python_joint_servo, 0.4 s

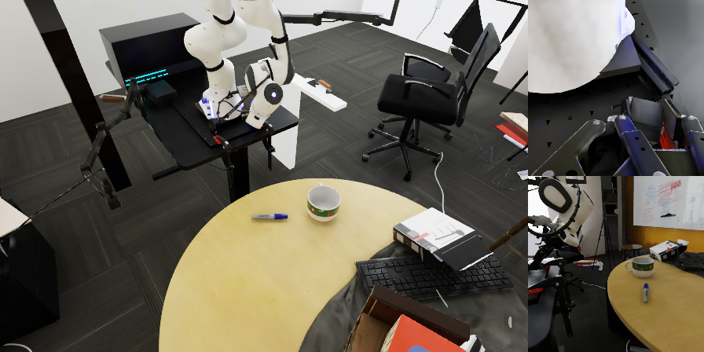R joints 3 9 5 -167 20 132 2, 113 79 140, -69 18 -70, 25 97 1, 37. Camera 1113 -566 916, -59 42 -69, 58 82 0
arm.servo_j([0.056, 0.158, 0.091, -2.920, 0.358, 2.311, 0.030])
arm.gripper.move(0.037)

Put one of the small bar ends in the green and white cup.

arm.servo_j([0.048, -0.046, 0.082, -2.844, 0.276, 2.155, 0.131])
arm.gripper.move(0.001)
